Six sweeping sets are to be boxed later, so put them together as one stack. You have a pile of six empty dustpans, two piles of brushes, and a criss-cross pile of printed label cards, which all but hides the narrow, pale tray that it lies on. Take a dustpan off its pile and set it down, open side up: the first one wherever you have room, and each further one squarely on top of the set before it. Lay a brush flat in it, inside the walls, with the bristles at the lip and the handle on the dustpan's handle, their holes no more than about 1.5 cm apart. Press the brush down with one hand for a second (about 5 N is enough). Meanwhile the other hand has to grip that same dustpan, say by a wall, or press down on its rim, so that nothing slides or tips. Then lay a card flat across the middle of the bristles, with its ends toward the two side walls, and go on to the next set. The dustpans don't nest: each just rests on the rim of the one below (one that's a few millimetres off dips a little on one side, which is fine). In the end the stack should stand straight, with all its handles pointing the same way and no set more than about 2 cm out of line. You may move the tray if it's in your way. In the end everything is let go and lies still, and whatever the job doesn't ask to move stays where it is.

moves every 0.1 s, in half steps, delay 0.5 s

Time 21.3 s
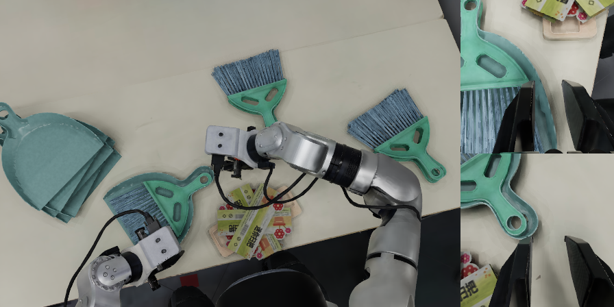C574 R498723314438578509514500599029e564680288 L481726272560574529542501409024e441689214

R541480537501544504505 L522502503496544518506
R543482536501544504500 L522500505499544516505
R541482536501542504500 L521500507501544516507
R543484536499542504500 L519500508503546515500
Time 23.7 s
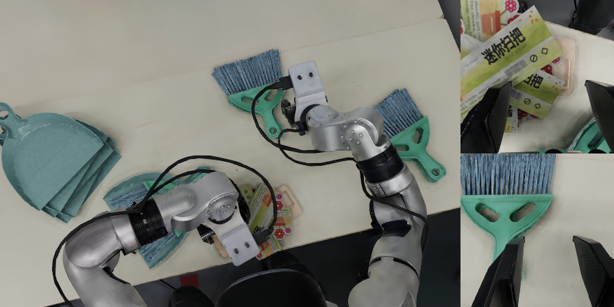C574 R533718340482577561596500529042e569688282 L503725278509597477409499459062e456672266

L521488515511548498500
L521486519513548499500e538468514
L521484519511548498500e540466515
L519484514510546500500
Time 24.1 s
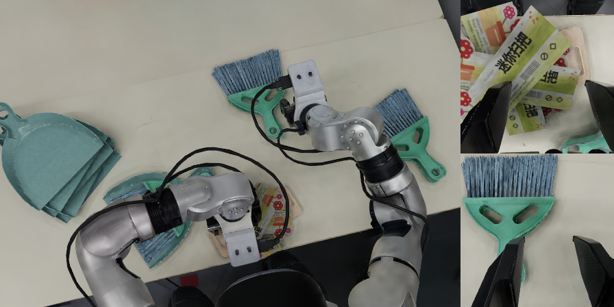C574 R533717341481577561596500529042e569688282 L506724281501598482401499486062e461669270

L514488509506532499500
L514486513509530498500
L517486516509534498500
L517484516509532498500
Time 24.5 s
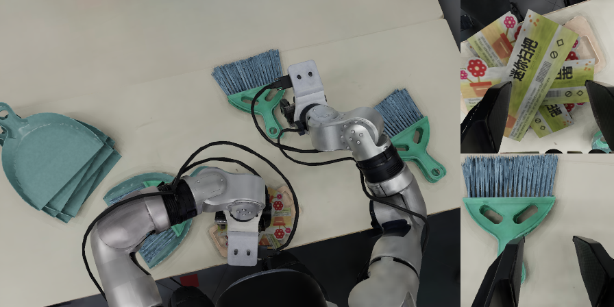C574 R533717341481577561596500529042e569688282 L509723282498599486401499513062e466667272

L517482516507530495500
L515482516507528495500
L514484511507522497500e520482502
L510484512507512497500e512480501
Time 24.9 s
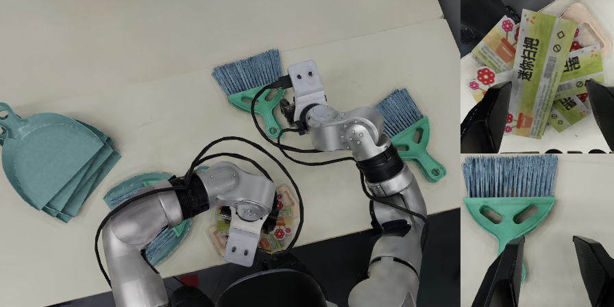C574 R533717341481577561596500529042e569688282 L511724282495599488405499532062e471666274

L504486509506504499500
L505490507
L504488509
L504488509
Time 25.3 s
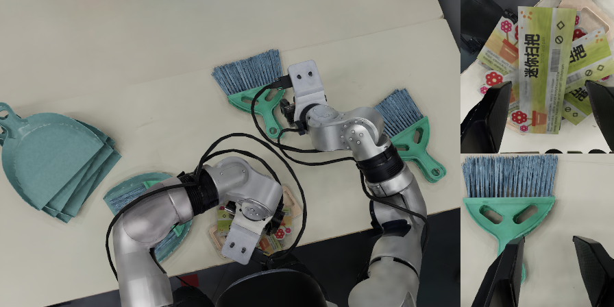C574 R533717341481577561596500529042e569688282 L513723283495599490411500546062e474665274

L505490505
L503494505
L503496503
hold
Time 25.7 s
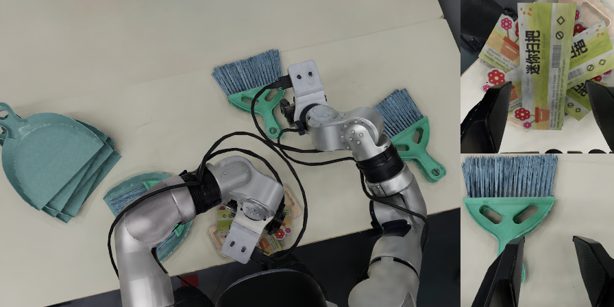C574 R533717341481577561596500529042e569688282 L514723283495600491411500546062e475664274

hold
hold
hold
hold
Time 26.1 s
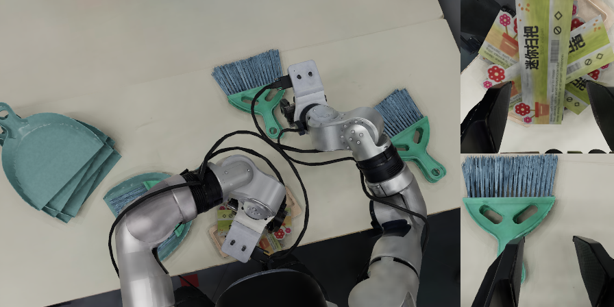C574 R533717341481577561596500529042e569688282 L514722284495600493412499547062e475663274

L504512501
L508524502498502500500
L505534503
L497538503
L493532503
L494526501
L496518501
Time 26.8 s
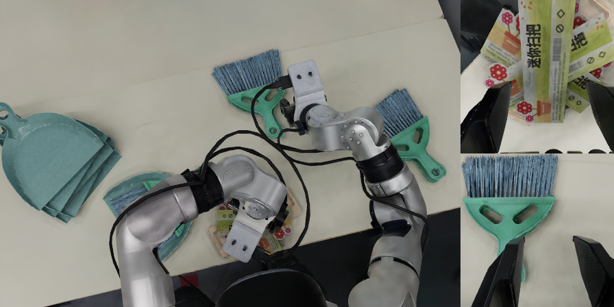C574 R533717341481577561596500529042e569688282 L515723284496600492412500548062e476664274

L496516499
L496512499
L494510499
L494508499500500502478
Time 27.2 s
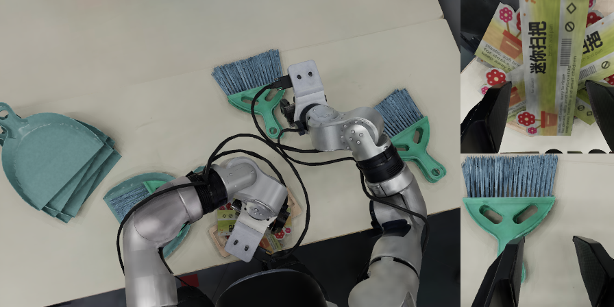C574 R533717341481577561596500529042e569688282 L516728284496600492412501548062e477668275

L495508497500500502478
L497508495498500502487
L497508493498500502494
L497506495498500502494
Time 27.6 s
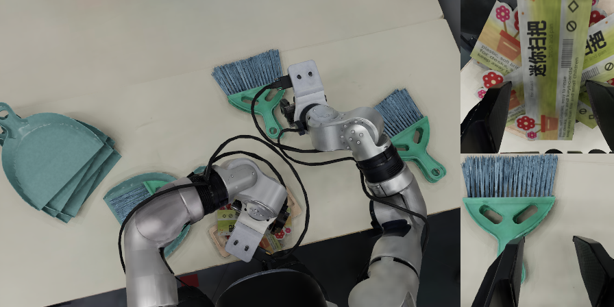C574 R533717341481577561596500529042e569688282 L516729284496600492412500548062e477668275

L497506495498500502494
L497498495498500502504
L499490496
L499466496
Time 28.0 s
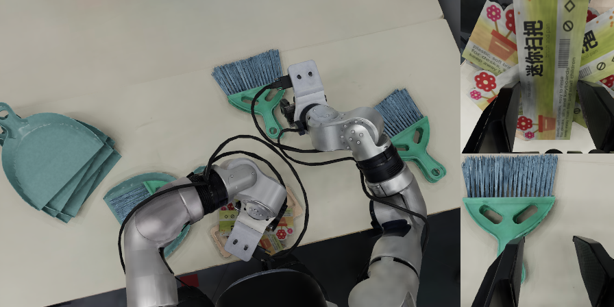C574 R533717341481577561596500529042e569688282 L515729285495600493412499548047e477668275

L498444498
L498456498
L501478494
L501492496
L500494498
L500494500
L500494502
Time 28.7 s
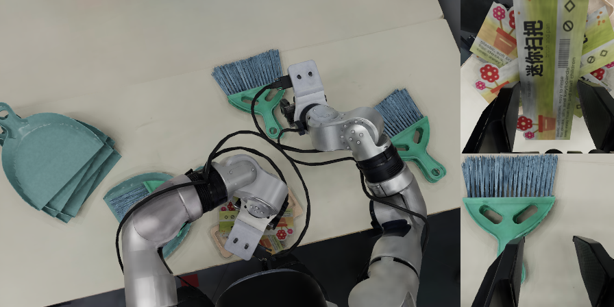C574 R533717341481577561596500529042e569688282 L515723285495600492412499547047e477665275

L500496502
hold
hold
hold
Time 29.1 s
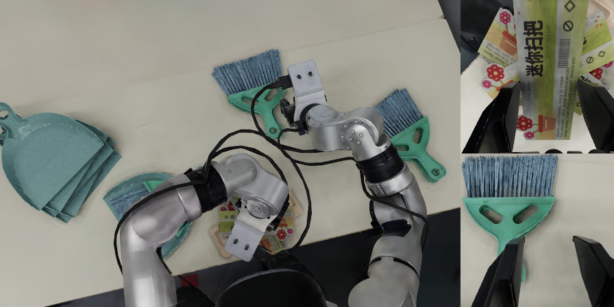C574 R533717341481577561596500529042e569688282 L515722284495600492412500548047e476664275

L480500500500488500500
L459502499500476498500
L439506499500466498500
L436510494498462500500
L431512495500460502500
L432512493498460502500
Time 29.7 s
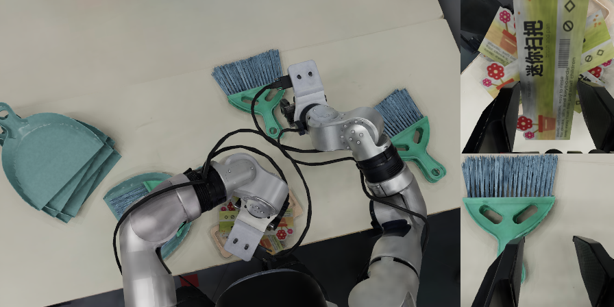C574 R533717341481577561596500529042e569688282 L514722284495600492412499547047e474663274

L432512493498460500500
L432510493498460500500
L432510493498460500500
L431510495498460500500
